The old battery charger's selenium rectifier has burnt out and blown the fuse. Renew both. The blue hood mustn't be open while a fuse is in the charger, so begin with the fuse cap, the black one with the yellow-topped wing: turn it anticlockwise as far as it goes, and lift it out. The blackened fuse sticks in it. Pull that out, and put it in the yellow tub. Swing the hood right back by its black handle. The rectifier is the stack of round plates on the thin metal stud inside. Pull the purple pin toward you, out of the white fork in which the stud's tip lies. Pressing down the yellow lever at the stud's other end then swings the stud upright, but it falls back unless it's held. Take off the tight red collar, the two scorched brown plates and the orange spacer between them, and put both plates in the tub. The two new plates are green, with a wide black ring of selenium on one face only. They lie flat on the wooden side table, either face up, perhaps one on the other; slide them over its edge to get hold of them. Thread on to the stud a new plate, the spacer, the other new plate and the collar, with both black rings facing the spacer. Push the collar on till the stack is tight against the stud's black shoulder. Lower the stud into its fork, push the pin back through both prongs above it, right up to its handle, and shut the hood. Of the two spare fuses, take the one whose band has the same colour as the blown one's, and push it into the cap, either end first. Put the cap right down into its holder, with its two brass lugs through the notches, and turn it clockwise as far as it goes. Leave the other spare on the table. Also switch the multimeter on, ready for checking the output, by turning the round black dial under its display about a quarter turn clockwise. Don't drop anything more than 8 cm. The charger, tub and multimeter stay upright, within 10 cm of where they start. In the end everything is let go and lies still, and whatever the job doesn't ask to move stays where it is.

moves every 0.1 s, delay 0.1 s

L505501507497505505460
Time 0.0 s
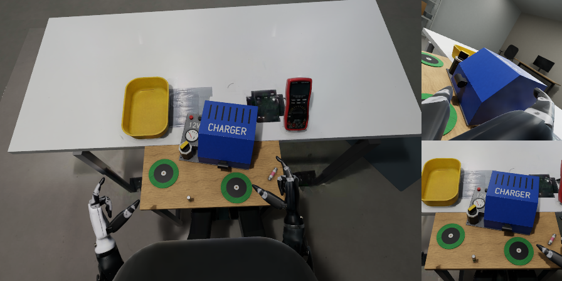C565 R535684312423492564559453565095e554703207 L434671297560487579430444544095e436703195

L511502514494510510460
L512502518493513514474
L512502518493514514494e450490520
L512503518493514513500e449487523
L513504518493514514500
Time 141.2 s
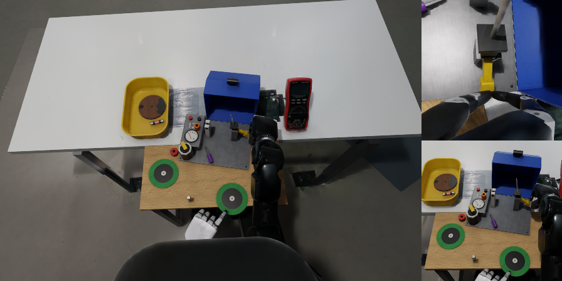C565 R527698352470592526524481595000e531687264 L503711288563528572518404522019e436705207

R500504499 L506502507
R499504499 L506503507499499501500
R499504499 L505502505e509501501
R500504499 L503502503
R499504499 L500503502
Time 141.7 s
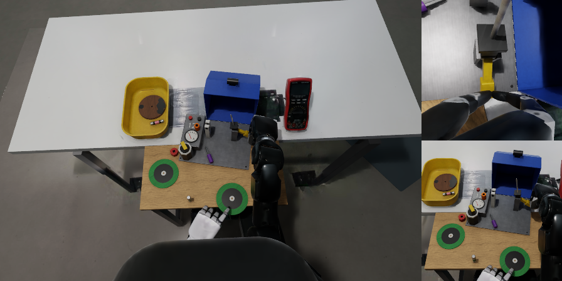C565 R527698352470592526524481595000e531687264 L506710290563528573518404521019e438706209

R500504499 L500504500
R500504499 L500504499
R499504499 L500504499
R500504499 L500503499
R500504499 L500502500
R499504499
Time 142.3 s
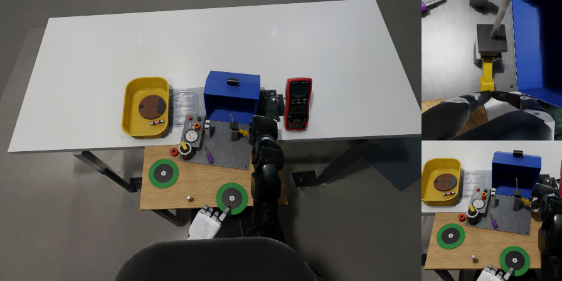C565 R527698352470592526524481595000e531687264 L506711291562529573518404522019e439706209

R499504499
R499504499
R499504499
R500504499
R499504499
R500504499 L500500500500500500478
R499504499 L500500500500500500478
R500504499 L500500500500500500494
R500504499
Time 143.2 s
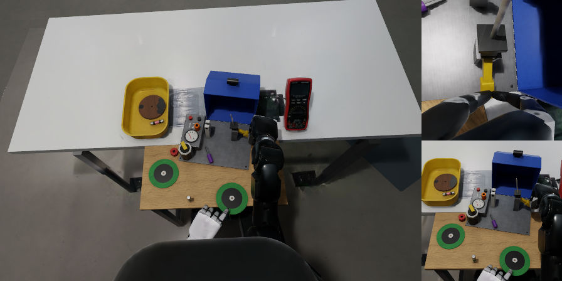C565 R527698352470592526524481595000e531687264 L506711291562529573518404522002e439706209

R499504499
R500504499
R499504499
R499504499
R500504499 L500492499
R499504499 L500485498
R499504499 L499466504497501501500
R500504499 L497453511494502502500
R499504499 L493445519491503502500
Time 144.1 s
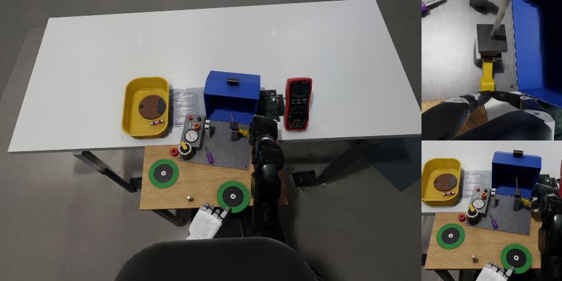C565 R527698352470592526524481595000e531687264 L506704292562534570520406528002e437706209

R499504499 L492447526489504503500
R499504499 L489452535494502502500
R499504499 L487456541499500499500
R499504499 L488462543506498495500
R499504499 L489462543513497492500
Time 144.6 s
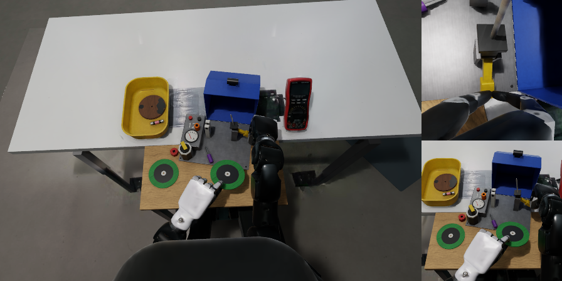C565 R527698352470592526524481595000e531687264 L502684306564545563522412541002e433705223

R499504499 L492463541513499492500
R499504499 L494462539511501492500
R499504499 L498458539508504494500
R499504499 L500458540504505496500
R499504499 L505468537502506499500
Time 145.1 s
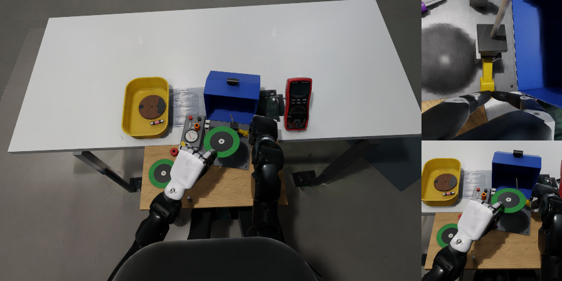C565 R527698352470592526524481595000e531687264 L498668325569527567510405528002e433702242

R499504499 L508481532500505500500
R499504499 L508491526499504501500
R500504499 L507492521499504501500e493483529
R500504499 L505493514e490485522
R500504499 L503497511
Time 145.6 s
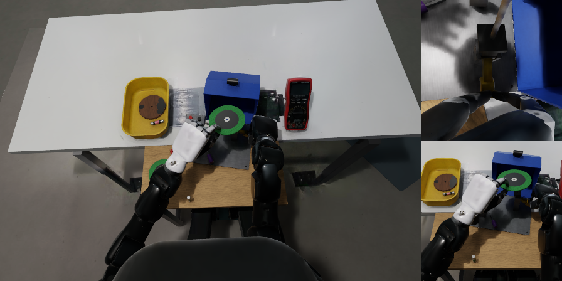C565 R527698352470592526524481595000e531687264 L502662338575528560512405529002e433695258

R500504499 L503502508501501500500
R500504499 L503503508
R500504499 L503502506
R500504499 L504501506e496493509
R499504499 L504501505500501499500e495492510
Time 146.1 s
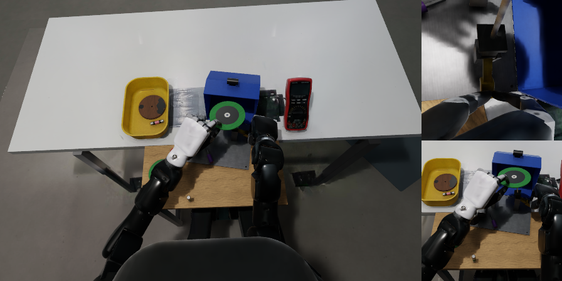C565 R527698352470592526524481595000e531687264 L503664342575528560513405529002e432692262

R500504499 L504501506
R499504499 L500500506
R499504499 L500498503
R499504499 L500497501
R499504499 L500496500
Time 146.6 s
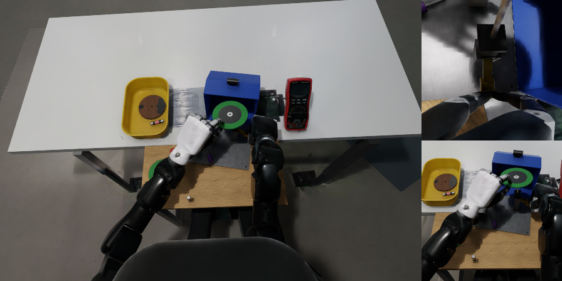C565 R527698352470592526524481595000e531687264 L504665343575529559513405530002e432691264

R500504499 L500496500
R499504499 L500496500
R500504499 L500497500
R499504499 L500498501
R499504499
R500504499
R499504499
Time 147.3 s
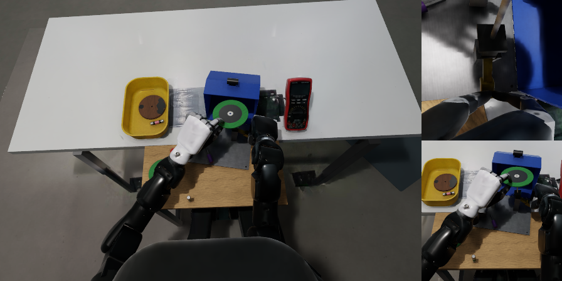C565 R527698352470592526524481595000e531687264 L504664343576528559513405529002e432690264

R500504499
R499504499
R500504499
R499504499 L501505501
R499504499 L503510502
R499504499 L502511503
R499504499 L501508503
R499504499 L501505502e495495505
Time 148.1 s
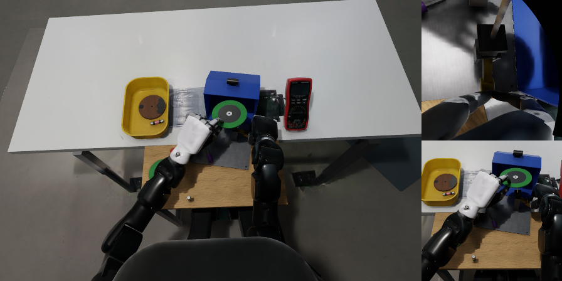C565 R527698352470592526524481595000e531687264 L504667345575528560512405529002e432690265

R499504499 L501505502e494494506
R499504499 L500505502
R500504499 L498506504
R499504499 L500506502
R499504499 L502507499
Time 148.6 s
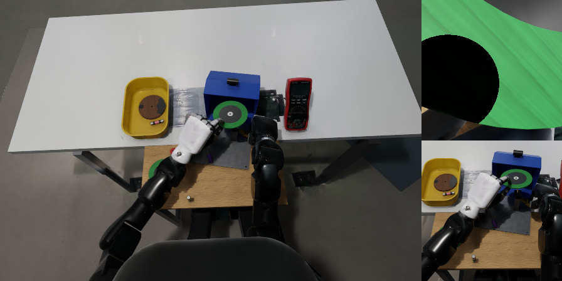C565 R527698352470592526524481595000e531687264 L504669346576527559512405529002e431689266

R499504499 L502508498
R499504499 L502510498
R500504499 L501509499e497499500
R499504499 L501507499e496498501
R499504499 L502506498
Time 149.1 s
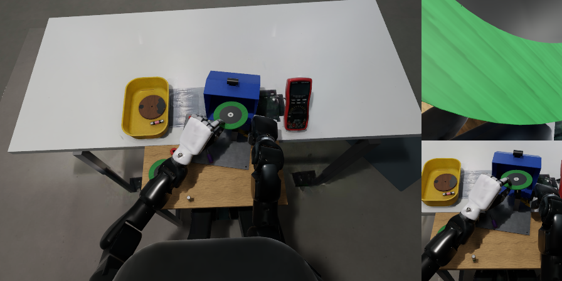C565 R527698352470592526524481595000e531687264 L505670346576526560511405528002e431689266

R499504499 L501505498
R499504499 L501504498
R500504499 L502504498
R499504499 L501504498
R500504499 L501503498
R500504499 L501503499
R499504499 L501503499
R500504499 L501503499
R499504499 L501503499
R500504499 L501503499
R500504499 L501502499
R499504499 L501502499
R499504499 L501502499
R499504499 L501502499
R499504499 L501502499
R499504499 L500502500
R499504499 L499502501
R499504499 L501503501
R499504499 L502504501
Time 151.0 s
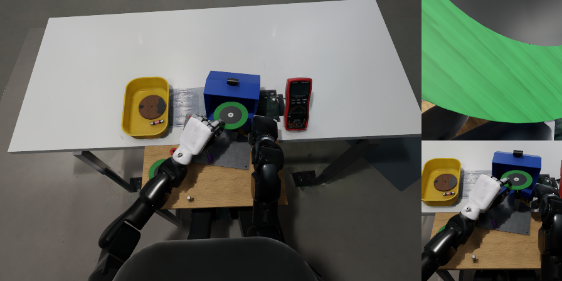C565 R527698352470592526524481595000e531687264 L505671346576527560512405528002e431689267

R499504499 L502505500
R499504499 L500503499
R499504499 L499502500
R500504499 L499503500e498499501
R499504499 L500503500e498498501
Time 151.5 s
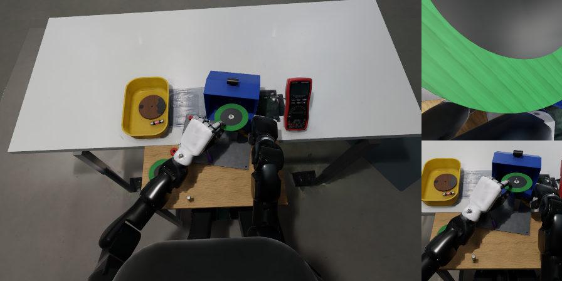C565 R527698352470592526524481595000e531687264 L505673345576528559512405529002e431689267

R500504499 L501502499
R499504499
R500504499
R499504499
R499504499
R500504499
R499504499
R500504499
R499504499
R499504499
R499504499
R499504499
R499504499 L502508499
R499504499 L504514499
R499504499 L504519499
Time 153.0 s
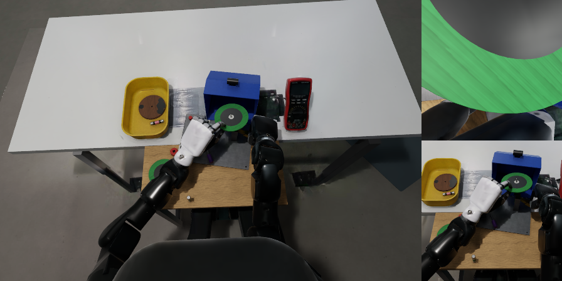C565 R527698352470592526524481595000e531687264 L505674345576526560511405528002e431688267

R499504499 L502519500
R499504499 L501514500
R499504499 L501509500
R499504499 L500508500
R499504499 L500509500
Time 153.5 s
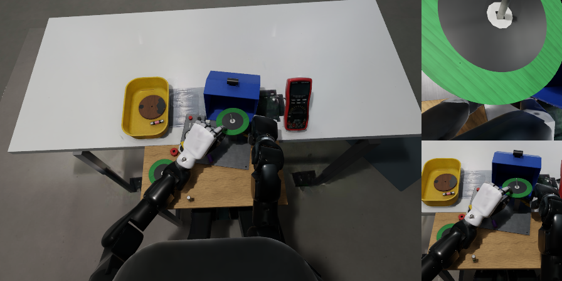C565 R527698352470592525524481595000e531687264 L506680345576527559512405528002e433689266

R500504499 L500511500
R500504499 L500512500e500499502
R499504499 L500510500e500498502
R500504499 L502508500
R499504499 L501503500
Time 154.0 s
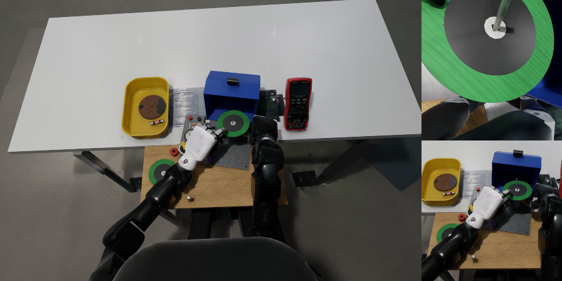C565 R527698352470592525524481595000e531687264 L507683345576527559511405529002e433689267

R499504499
R500504499
R499504499
R499504499
R500504499
R499504499
R500504499
R500504499
R499504499
R499504499
R499504499
R500504499 L499500500500500500522
R499504499 L499500500500500500522
R499504499 L499500501500500500514
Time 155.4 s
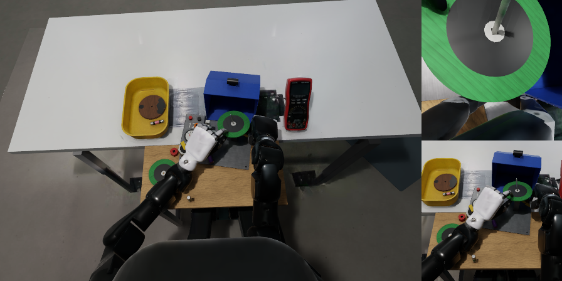C565 R527698352470592525524481595000e531687264 L507685345576528559512405529009e433689267

R499504499 L498495503501499499505
R499504499 L499494503
R499504499 L499495502
R499504499 L500496501
R499504499 L500497501
R499504499 L500498501
R499504499 L490499493499500500500
R499504499 L480500485497500501500
